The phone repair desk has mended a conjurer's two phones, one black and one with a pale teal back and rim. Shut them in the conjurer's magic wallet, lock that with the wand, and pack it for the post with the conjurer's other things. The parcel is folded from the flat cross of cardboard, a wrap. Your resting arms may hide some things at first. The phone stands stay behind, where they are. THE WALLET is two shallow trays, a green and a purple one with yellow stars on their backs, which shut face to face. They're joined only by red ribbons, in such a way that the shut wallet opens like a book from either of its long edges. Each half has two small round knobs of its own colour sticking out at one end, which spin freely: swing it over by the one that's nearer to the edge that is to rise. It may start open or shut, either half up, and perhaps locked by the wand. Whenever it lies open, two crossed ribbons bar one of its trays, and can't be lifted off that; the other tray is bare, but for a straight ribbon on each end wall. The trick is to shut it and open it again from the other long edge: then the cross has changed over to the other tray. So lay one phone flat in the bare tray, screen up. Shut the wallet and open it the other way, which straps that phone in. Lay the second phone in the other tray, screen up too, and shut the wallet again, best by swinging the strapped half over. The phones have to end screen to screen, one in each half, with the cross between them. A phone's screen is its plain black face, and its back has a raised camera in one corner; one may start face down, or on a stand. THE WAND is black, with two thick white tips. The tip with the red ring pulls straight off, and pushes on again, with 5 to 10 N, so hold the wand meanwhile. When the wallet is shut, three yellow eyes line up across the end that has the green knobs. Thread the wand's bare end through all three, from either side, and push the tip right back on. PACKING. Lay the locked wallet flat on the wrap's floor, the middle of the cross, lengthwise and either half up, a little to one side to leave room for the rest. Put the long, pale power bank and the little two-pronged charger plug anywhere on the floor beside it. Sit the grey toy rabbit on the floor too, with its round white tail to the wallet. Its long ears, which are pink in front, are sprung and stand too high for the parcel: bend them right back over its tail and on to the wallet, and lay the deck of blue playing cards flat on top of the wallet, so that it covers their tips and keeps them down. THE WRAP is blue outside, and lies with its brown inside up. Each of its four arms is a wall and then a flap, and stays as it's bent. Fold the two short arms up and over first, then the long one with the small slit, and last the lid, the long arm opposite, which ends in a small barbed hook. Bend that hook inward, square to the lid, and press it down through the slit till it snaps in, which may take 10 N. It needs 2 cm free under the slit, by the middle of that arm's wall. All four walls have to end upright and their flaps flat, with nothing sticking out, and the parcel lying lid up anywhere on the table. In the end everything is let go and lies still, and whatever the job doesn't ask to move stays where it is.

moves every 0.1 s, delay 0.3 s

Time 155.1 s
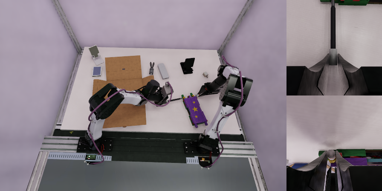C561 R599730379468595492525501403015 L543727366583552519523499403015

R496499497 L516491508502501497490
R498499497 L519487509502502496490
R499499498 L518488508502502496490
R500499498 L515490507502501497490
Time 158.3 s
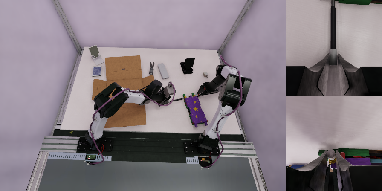C561 R598731379470595492527501404015 L546730368583554518522498402015

R497499497 L510489506502501496490
R499499498499500501490 L506493505501500498490
R501500498 L502496504
R502500499500501500490 L498498503501500499490
R502500500 L494499502500500500490
R503501500 L491499500
R505501501 L488500498
R507502501500501499490 L485499496
R510502502500502499490 L482498496
R515504503501503497490 L482496496499499501490
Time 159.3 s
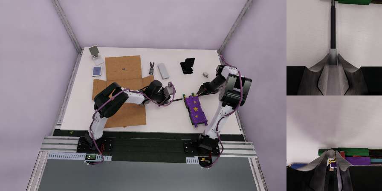C561 R598730379469595492527501404015 L546730368583553518522498402015

R519506506502503496490 L482493496
R522507508502503495490 L483490496
R525508508502503494490 L485487496499499501490
R525510508502503493490 L489485497
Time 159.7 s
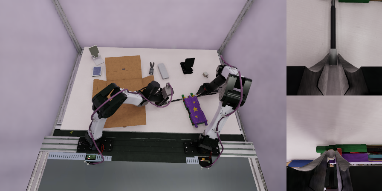C561 R596729378465593490526500403015 L544730367583552518522499403015

R525512508502503492490 L493484498
R520513509502501492490 L498486501
R516514510502500492490 L501489502500500499490
R514514510502499492490 L504491503
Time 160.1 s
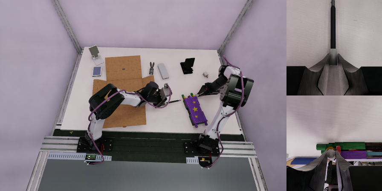C561 R598728377462592491523500403015 L541729364582554518523498403015

R514514510502499492490 L507491504
R516515510502500492490 L508491504
R515515511503500492490 L508491505
R515515511503499492490 L507492506
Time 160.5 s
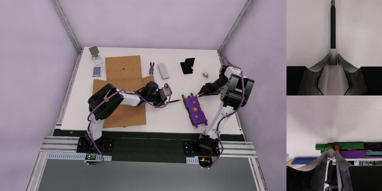C561 R598728377461592491522500402015 L540729364582554518523498403015

R515514511503499492490 L506493506
R516514511503499492490 L505494505
R516514511503500492490 L506494505
R516514511503500492490 L506493505
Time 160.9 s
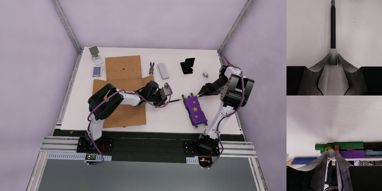C561 R598728377461592491522499402015 L541728365583553518523498403015

R516514511503500492490 L506493505
R516514511503500492490 L505493505
R516515511503500492490 L505494504
R515514511503500492490 L505494504
R514512510503500492490 L505494504
R513508508503500493490 L505494504
R512507508503500493490 L505494504
R512507508503500494490 L505494504
R512507508503500494490 L503496503
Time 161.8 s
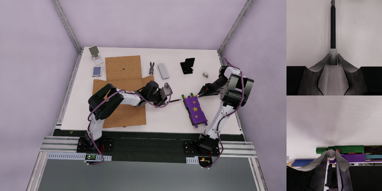C561 R599729377462592491523499403015 L541728365582553518523498403015

R511507508503500494490
R511507508503500494490
R511507508503500494490
R511506507503500494490
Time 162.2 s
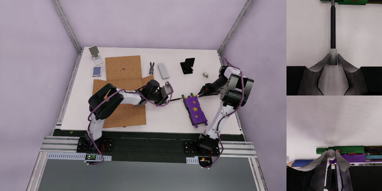C561 R599730377463592491523499403015 L542726366583552519523499403015

R511506507503500494490
R510506506502500495490
R509505505502500495490
R508505505501500496490
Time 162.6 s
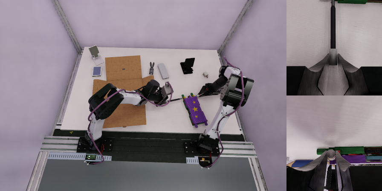C561 R600730378464593491523500403015 L542726366583553519523498403015

R508504505501500496490
R508504505501500496490
R507504504501500496490
R507504503501500496490
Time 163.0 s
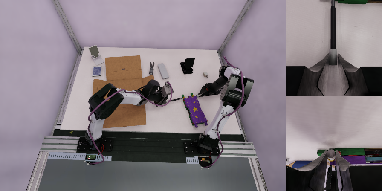C561 R600730378464593492523500403015 L542726366583553519523498403015

R507504503501500496490
R507504503501500496490
R507504503501500496490
R507504503501500496490 L501500500
R506504503501500497490 L502500500
R504503503 L503500501500501499490
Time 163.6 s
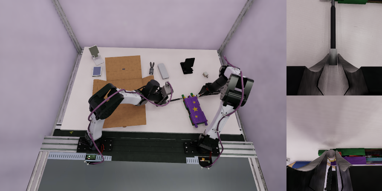C561 R601730379465593492523500403015 L542726366583553519523498403015

R503502502 L503501501
R501501502 L504501501
R501501501 L505500501
L505498501
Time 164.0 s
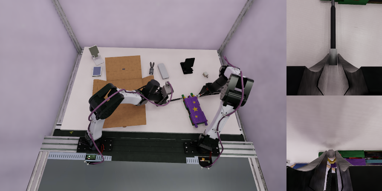C561 R602731379467594492523500403015 L543727366583553519523498403015

L505497501
L503498500
L503499499
L502500499
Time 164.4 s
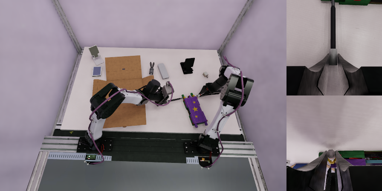C561 R602731379467594492523500403015 L543727367583553519523498403015

L502500499
L502499499
L502499498
L501499498
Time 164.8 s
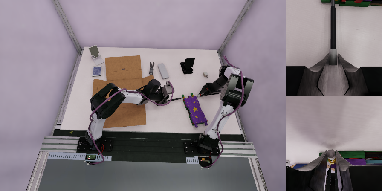C561 R602731379468594493523500403015 L544727367583553519523498403015

L501499498
L501499498
L501499498
L501499498
L501499498
L501499498
L501499498
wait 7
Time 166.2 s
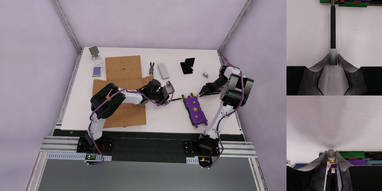C561 R602731379468594493523500403015 L544727367583553518522498403015

L501500501
hold
L502500501501500500490
L503500501
L504500502
L504500503
L504500504501500499490
L505501504
L505501504
L505500504
L506499504
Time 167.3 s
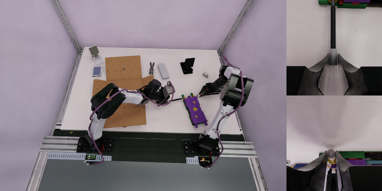C561 R602731379468594493523500403015 L545726366583552518522498402015

L505499504
L505499503
L504500503
L503500503
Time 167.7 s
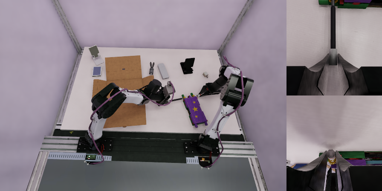C561 R602731379468594493523500403015 L546727367583552517522498402015

L503500503
L503500503
L503500503
L503500503
L502499503
L501499502
L501498502
L501498502
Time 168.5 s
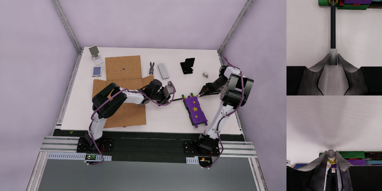C561 R602731379468594493523500403015 L546727367583552517522498402015

L501498502
L501498502
L501499502
hold
hold
hold
L500499502
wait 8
L501499501
R499499500 L502499501
L503499502501501500490
R498499500 L505499503
R497499500 L506499503
R497498499500499500490 L505500502
R496498499 L505500502
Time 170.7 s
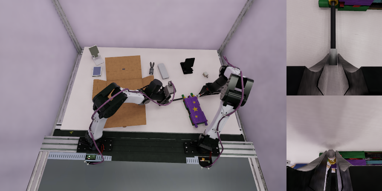C561 R602731379468594493523500403015 L547727367584552517522498402015

R495498499 L505500503501501500490
R494497499 L506499503
R493497498500498500490 L507499503
R493497498 L509497503
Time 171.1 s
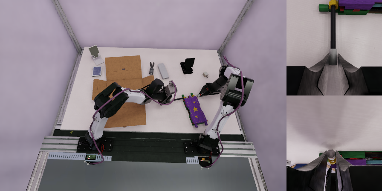C561 R602731379468594493523500403015 L549727368584551517521498402015

R493497498 L511496503
R493497497500498500490 L512496503501501500490
R493497497 L513495503
R493497497 L515494503
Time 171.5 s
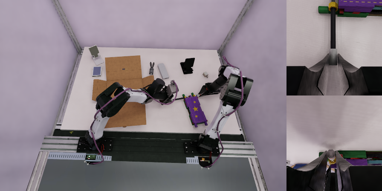C561 R601731379468594492524500403015 L552727369585551516520498402015

R493497497500498500490 L516494503
R493497496 L514494502
R494497496 L512494502501500499490
R494497496 L510494501
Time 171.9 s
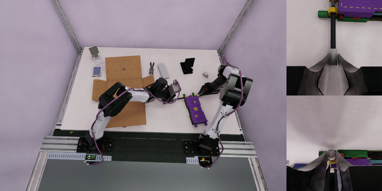C561 R600731380468594492525500403015 L556727370585551516519499402015

R494497496 L512493501
R493497496 L513493501
R491496496500498501490 L513493501
R490495495 L514493500
